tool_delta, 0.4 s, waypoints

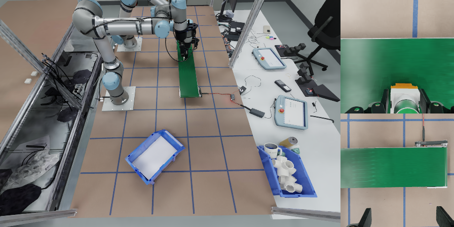R 78 679 895, 12 99 1, 2 0 -100, 89. L 130 918 1140, 0 100 0, 1 0 -100, 45. Camera 1013, -1 86 51, 100 1 0

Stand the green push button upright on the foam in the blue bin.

L499500480500500500515
